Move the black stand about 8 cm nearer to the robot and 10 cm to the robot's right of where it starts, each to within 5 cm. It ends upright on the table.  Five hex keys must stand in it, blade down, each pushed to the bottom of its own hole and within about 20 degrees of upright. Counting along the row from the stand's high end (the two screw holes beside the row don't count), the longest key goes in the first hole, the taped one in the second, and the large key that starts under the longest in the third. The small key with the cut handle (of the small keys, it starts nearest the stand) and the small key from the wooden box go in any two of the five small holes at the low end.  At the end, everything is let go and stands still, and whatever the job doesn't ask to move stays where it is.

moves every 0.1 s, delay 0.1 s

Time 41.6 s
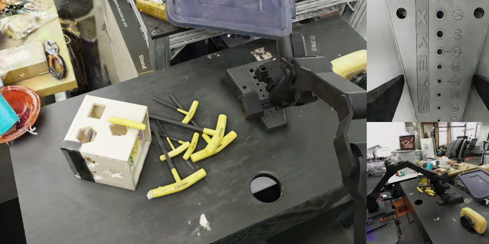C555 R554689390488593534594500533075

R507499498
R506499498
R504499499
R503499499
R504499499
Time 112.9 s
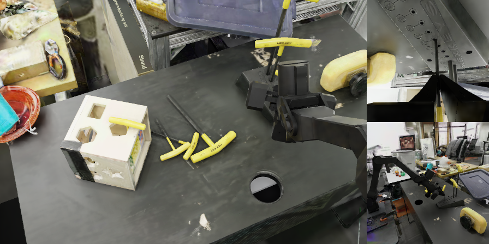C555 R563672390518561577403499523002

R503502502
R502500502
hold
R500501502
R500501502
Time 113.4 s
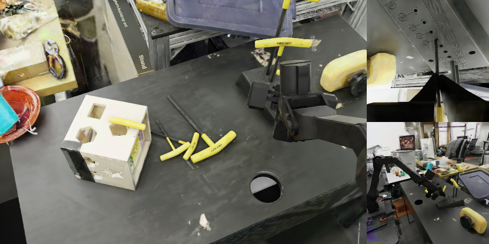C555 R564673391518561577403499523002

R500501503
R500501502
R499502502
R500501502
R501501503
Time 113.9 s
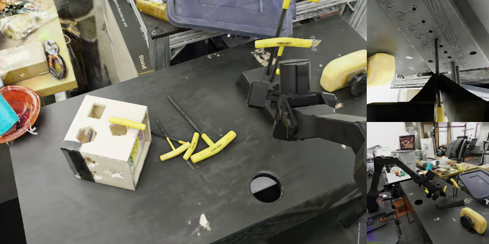C555 R564674392518561577403499523002

R501501502
R499503500
R499502500
R499504500
R500505499
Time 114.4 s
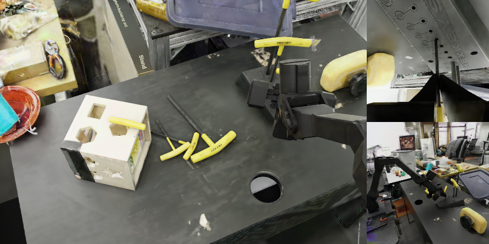C555 R564674392518561577403499523002

R499506499
R499505499
R499505499
R500505499
R500505499
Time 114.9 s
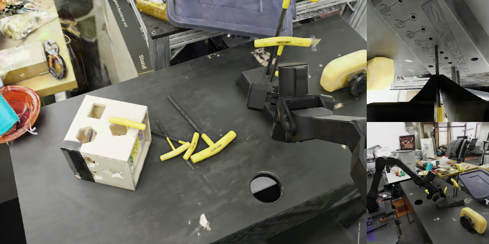C555 R564676392517561577403499523002

R500506499
R500504499
R500505499
R500506499
R499506499
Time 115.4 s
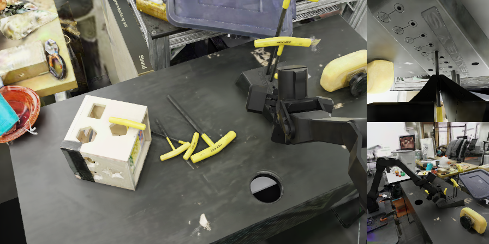C555 R564678392517561577403499522002

R499506498
R499504499
hold
hold
R500500500
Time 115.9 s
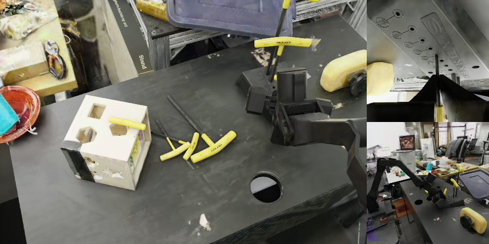C555 R564679392517560578403499522002

hold
hold
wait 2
R500500500500500500514
R500500500500500500514
R500500500500500500512
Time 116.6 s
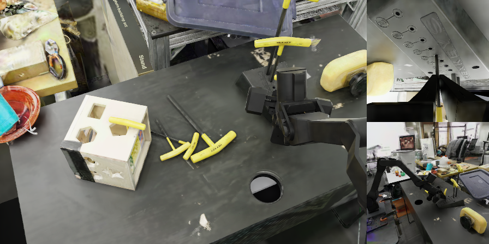C555 R564680392517561577403499522010

hold
R500498500
hold
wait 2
R496486482
R492473463
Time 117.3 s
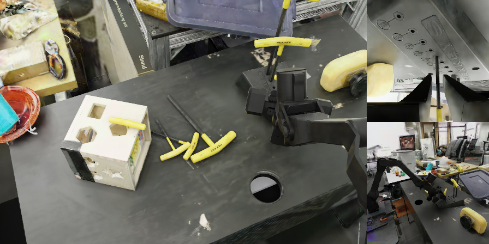C555 R563679391517561577403500522013

R493480473
R498494491
hold
hold
hold
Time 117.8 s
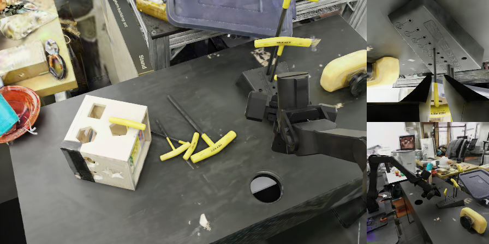C555 R562673383517561577403499523013

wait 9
R499500500
R498500500501501502500
R497501500501502504500
R496501500501503506500
R494501501501503508500
R493501501501504510500
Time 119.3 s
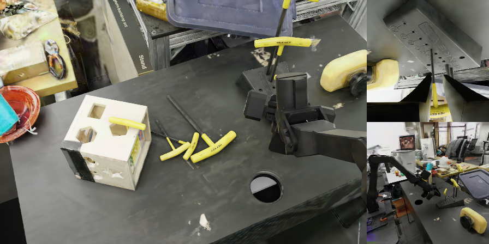C555 R561673383516561578403494525013

R491501501501505512500
R490502500501506513500
R489502501502507515500
R489503500502507517500
R488502500501508518500
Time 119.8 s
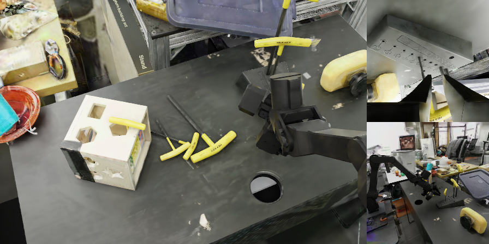C555 R556674383511562577410472535013

R486503500500508519500
R485503500500509520500
R484503500500510521500
R484503499499510522500
R483503499499511522500
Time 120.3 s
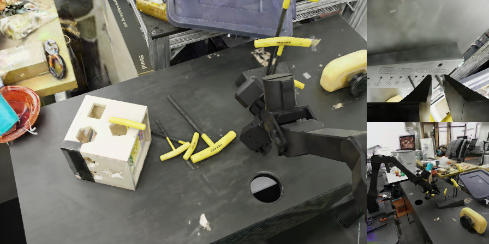C555 R549676382502564577432445548013

R484503499499511522500
R482503498498511523500
R483503498497512524500
R482503498496512524500
R482502498496512524500
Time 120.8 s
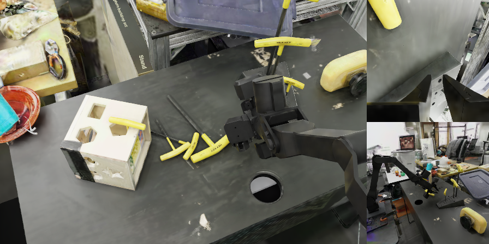C555 R541678381492566574469427561013

R482503497495512524500
R482504496494513524500
R482503496494513523500
R482503496493512523500
R482504496493512523500
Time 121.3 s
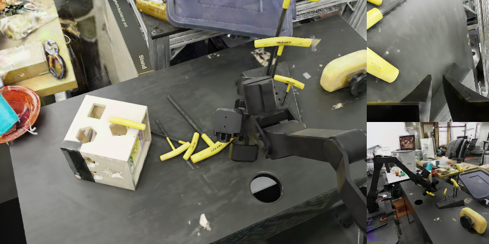C555 R532679379482568571514430570013

R484503496492512522500
R484503495492512521500
R484502496492512520500
R484503495492511519500
R486502495492510518500
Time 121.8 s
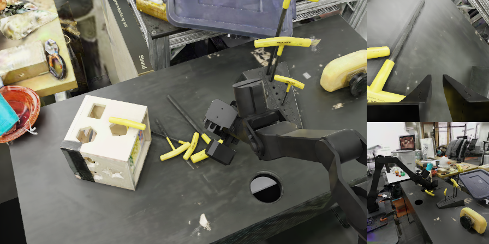C555 R523681377472569567551452571013

R486502495491510517500
R488502496491510516500
R488501496492509514500
R489502496493508513500
R490500497494508512500
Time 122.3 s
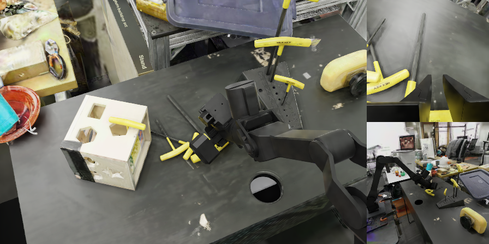C555 R517682374465570562573478565013

R491500497494507511500
R492501497494506509500
R494501498495505507500
R495500498496504506500
R497500499497503505500
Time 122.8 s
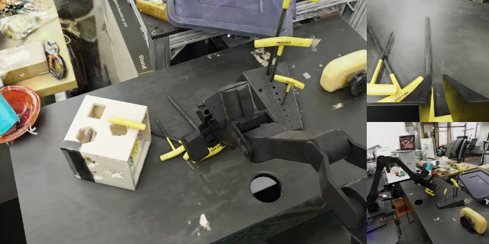C555 R513682373461570560581496558013

R498499500499501503500
hold
hold
hold
hold
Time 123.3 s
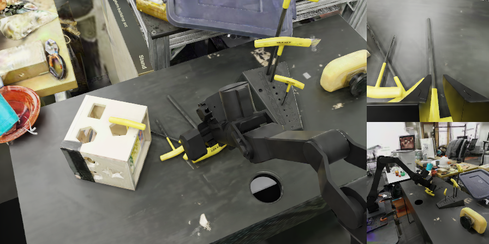C555 R512682373459569559583501556013

hold
R499502501
R499503502
R498503503
R498502503
R499501502
R498501502500499500500
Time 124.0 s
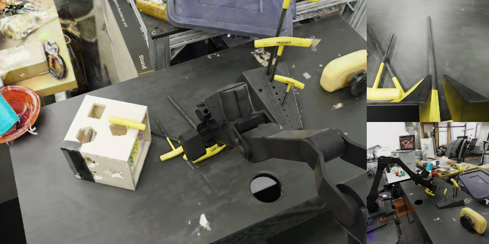C555 R512684373459570559582501557013

R498502503
R498502503
R498503503
R498502502
R499502502500499500500
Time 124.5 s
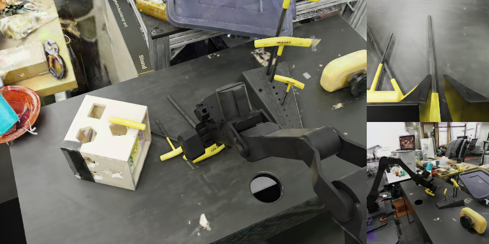C555 R511685374459570558582501557013

R498502503
R498503503
R498503503
R499501502
R498501502500499500500
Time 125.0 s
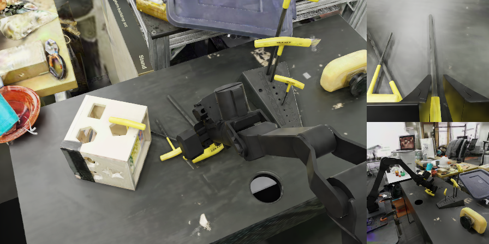C555 R510687375458570558582501558013

R499501503
R498502503
R498502503501499500500
R499501502
R498501503
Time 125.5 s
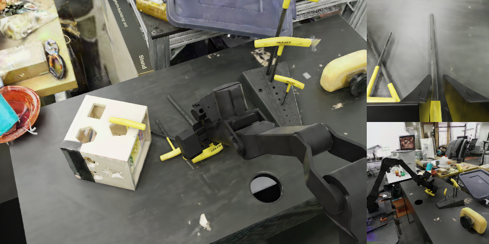C555 R509688376457570557581501559013

R498502503
R498504502
R498502503
R498502502
R499502502
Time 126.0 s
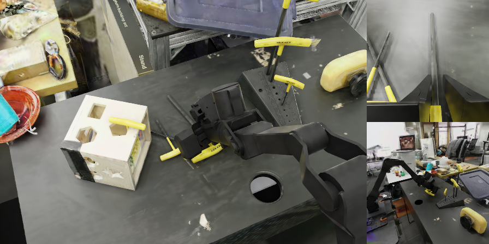C555 R509689377457570557580500559013

R499503501
R499503502
R499503502
R500503502
R499504501
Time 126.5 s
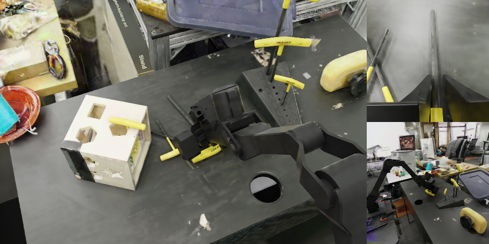C555 R508691378457570557580500559013

R499503502
R500500500
R500500500
hold
hold
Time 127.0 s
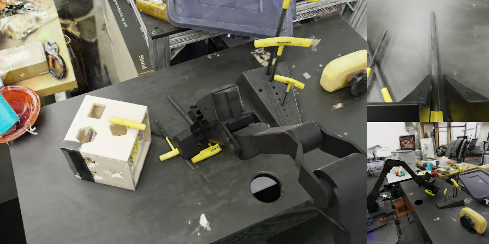C555 R508691378457569558580500560013

hold
R500500500501500500487
R500501500500500500487
R500501500500500500495
R500500500
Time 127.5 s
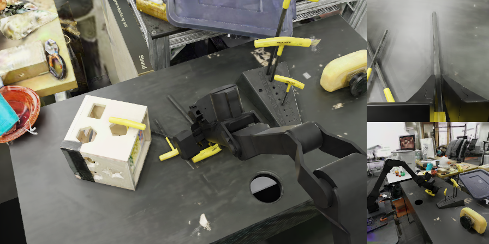C555 R508691378457569558580500560005

hold
hold
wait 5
R502487500499501501496
R504473500498503503496
R508467501496508507496
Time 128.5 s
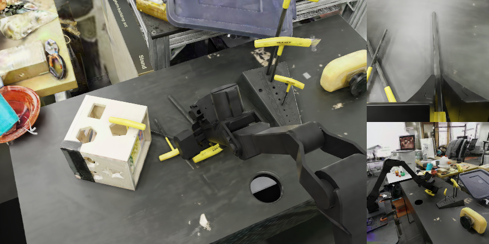C555 R508690377457570557581501559005

R508466502494511512496
R510472501492513514496
R511475500492513513496
R512476501492514513496
R512477501492514513496
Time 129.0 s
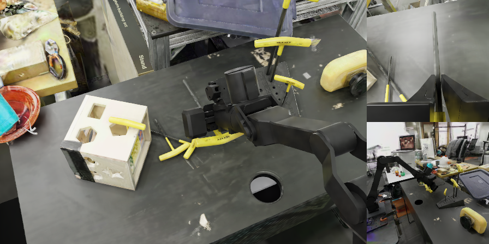C555 R514676378456569557589524539005

R512478500492513513496
R513476501492514513496
R513477500492514513496
R514478500492514513496
R515478501492514513496
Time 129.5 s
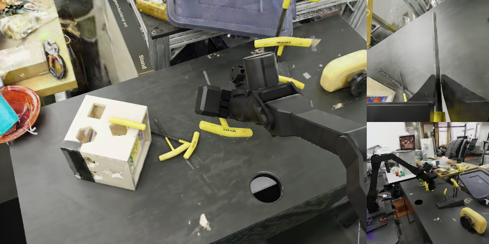C555 R520667377456569557588547511005

R515478501492514513496
R515478501493514512496
R515478501493514512496
R515479502492515513496
R516480502492515513496
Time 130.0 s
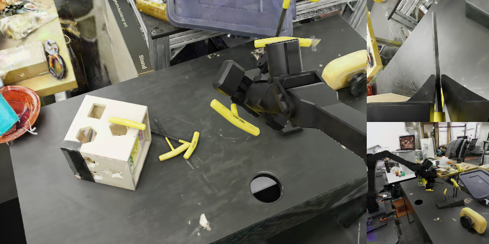C555 R528658377457569558575563482005

R516481502493514512496
R516481502493514512496
R515481503493515512496
R514481503493515513496
R515482504493515512496
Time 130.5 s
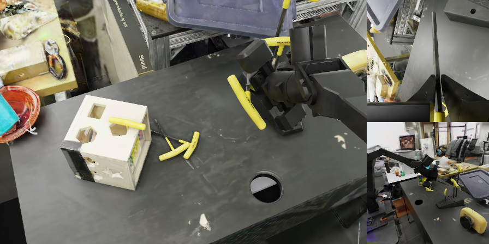C555 R536650378458569559553571454005

R516484505493515512496
R516484506493514512496
R515485506493514513496
R513486506493514512496
R511490506494513511496
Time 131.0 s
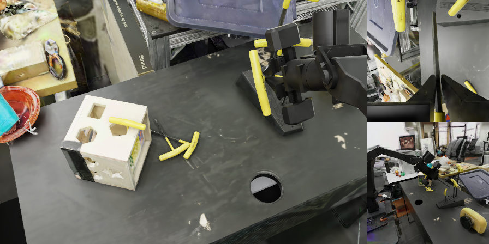C555 R544644380460569560523571434005

R509491506496509508496
R510491506496509508496
R511491507495511509496
R509493506496510508496
R508493506496509508496
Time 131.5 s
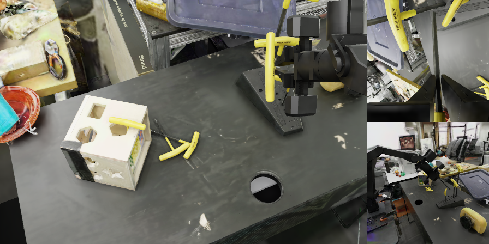C555 R549641383461569561499566425005

R510493508495511509496
R508494507496509508496
R509494508496510508496
R510494509495511509496
R508495508496509508496
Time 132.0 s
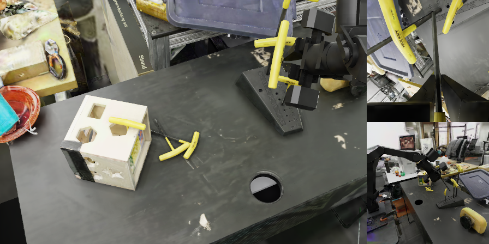C555 R553640386463570561478557421005

R508496508496509508496
R509496510495511509496
R508496509496509508496
R508497509496509508496
R508498510495510509496
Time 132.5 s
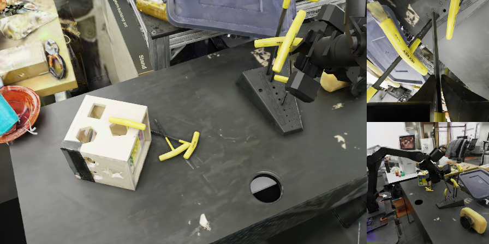C555 R558640390463571561457545422005

R507498509496509507496
R507498509496509507496
R507499511495511509496
R506500509496509508496
R505501509496509508496
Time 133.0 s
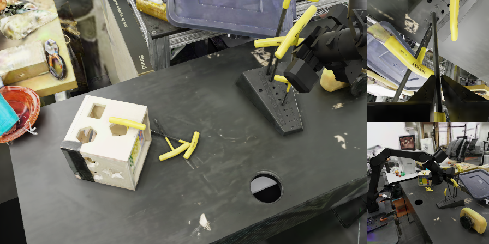C555 R561641395464572560438529427005

R506500510496510509496
R506500509496509508496
R505501508496508507496
R504501508496508507496
R503501507496509508496
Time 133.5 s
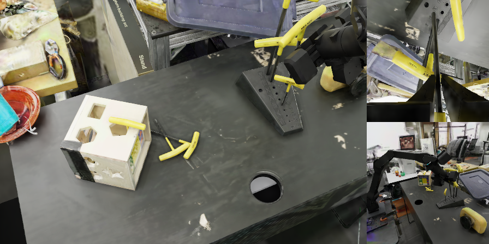C555 R564644398464573559425515436005

R503500505498506505496
R501500504499504503496
R501500505499503503496
R501501505499504503496
R501501505499504503496
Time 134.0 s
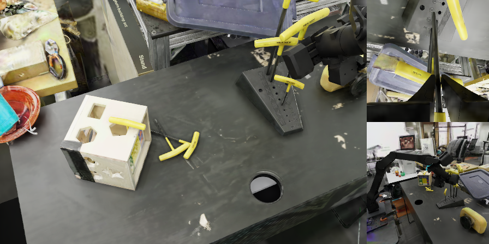C555 R565646400465573558418505443005

R500501504499503503496
R501500504500502502496
R500500503499502502496
R500499503
R499499503
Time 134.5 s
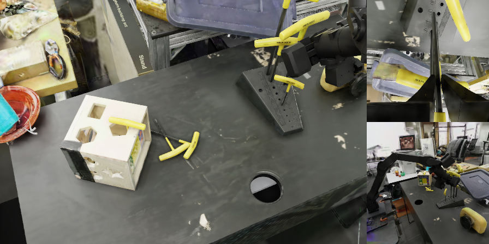C555 R565648402465574558415500447005

R498500502
R497499502
R497499502
R497499502
R498499502
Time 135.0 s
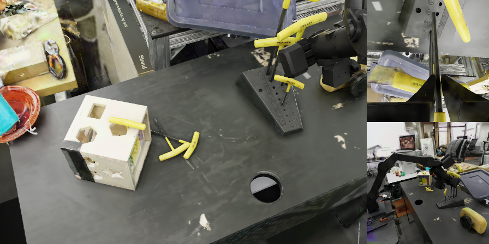C555 R564650402464574557415500447005

R497500501
R497500501
R499498501
R500496501
R500496502
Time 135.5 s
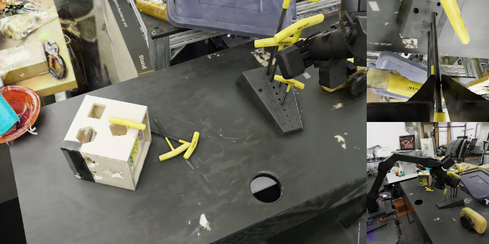C555 R563651402464574557415500447005

R500497502
R500497501
hold
hold
hold
hold
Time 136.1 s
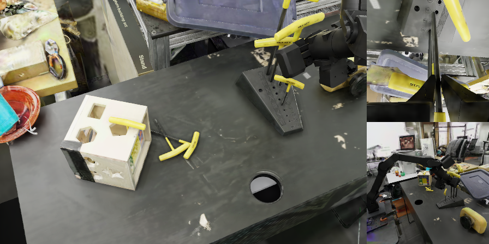C555 R563650403465573558415500448005

R499501500
R498503500
R498505500
R498504501
R497504501
R498504501
R497505500
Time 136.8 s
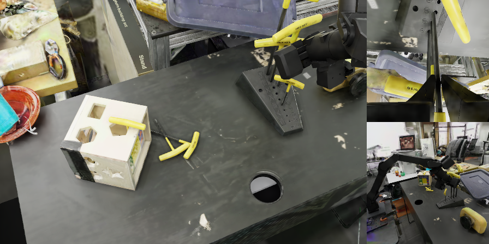C555 R562651403465573558415501448005

R497504500
R498505501
R499504501
R498504502
R500504502
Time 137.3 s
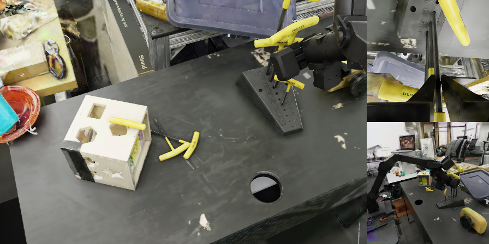C555 R561653403465573558415501448005

R499503502
R499504502
R499504501
R500504500
R499503500
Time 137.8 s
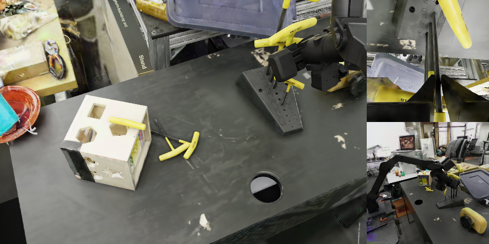C555 R560655404465573558415500448005

R500503500
R499503500
R500505500
R500505500
R501506499
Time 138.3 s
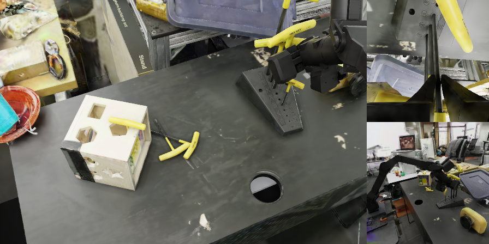C555 R560656404465573558415500448005

R500505500
R500505500
R500505499
R500505499
R500506500
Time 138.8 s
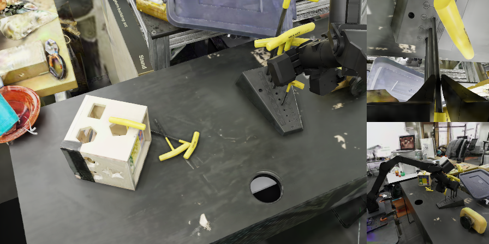C555 R560658404465573558415500448005

R500504500
R500504500
R501506499
R501505499
R500506499
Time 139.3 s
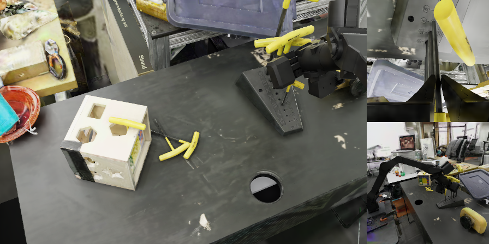C555 R560660404465573558415501448005

R500504500
R500505499
R500506499
R500507499
R500506499
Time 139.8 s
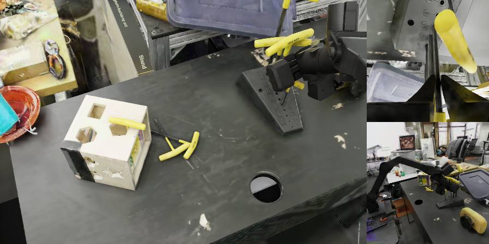C555 R560662403465573558415501448005

R500504500
R501504500
R500504499
R500504499
R500504499
R500504499
R501503500
R500502499
R500500500
R500500500
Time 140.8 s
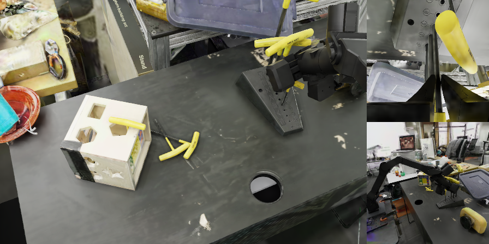C555 R560662404464572559415501448005

hold
hold
hold
R500500500501500500514
R500500500501500500512
R499501499500500500511
